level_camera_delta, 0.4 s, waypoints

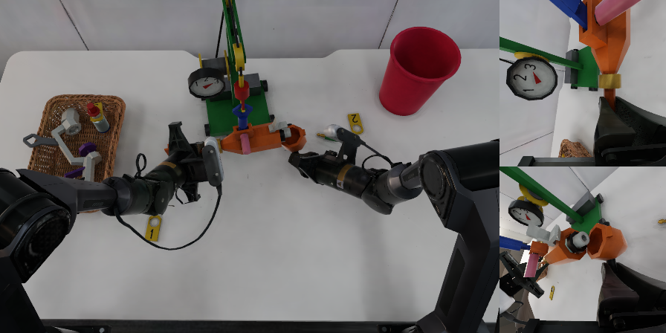R 94 789 388, -62 55 56, 71 70 11, 14. L -120 755 395, 28 63 73, 18 71 -68, 16. Camera 853, -1 90 43, 100 2 0

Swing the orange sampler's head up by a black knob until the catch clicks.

R505465500500501500486 L499500500500500500484
